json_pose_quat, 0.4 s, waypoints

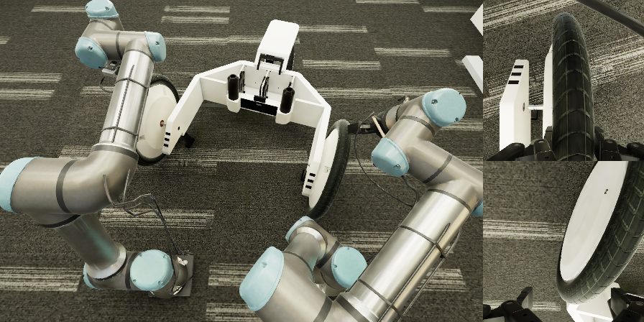R 377 -365 431, 46 3 -89, -3 100 2, 88. L 610 418 378, 0 1 -100, 32 95 1, 46. Camera -104 37 1076, 50 -1 -86, -1 -100 1
{"right": {"position": [0.377, -0.365, 0.431], "rotation": [0.239, -0.011, 0.971, 0.014], "gripper": 0.088}, "left": {"position": [0.610, 0.418, 0.378], "rotation": [0.001, -0.162, -0.987, -0.007], "gripper": 0.046}}

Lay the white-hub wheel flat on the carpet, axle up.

{"left": {"position": [0.606, 0.483, 0.385], "rotation": [0.001, 0.054, -0.999, -0.002], "gripper": 0.006}}
